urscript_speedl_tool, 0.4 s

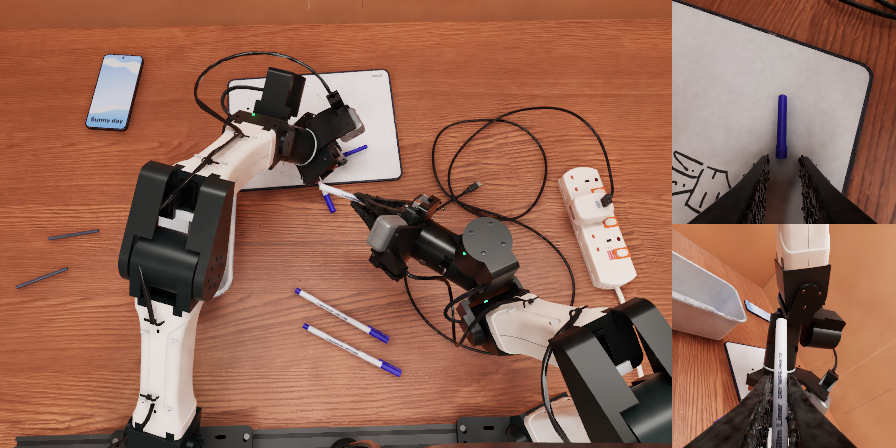R 34 730 307, -83 5 56, 38 -69 62, 8. L 2 887 461, 59 77 24, 40 -3 -92, 19. Camera 905, 0 93 35, 100 0 0

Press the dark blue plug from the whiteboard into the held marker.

speedl(in_tool([0.000, 0.000, 0.000, 0.01, 0.01, -0.22]), a=5) # right
rq_move(253) # right
speedl(in_tool([0.000, 0.001, 0.001, 0.00, 0.00, 0.00]), a=5) # left
rq_move(202) # left
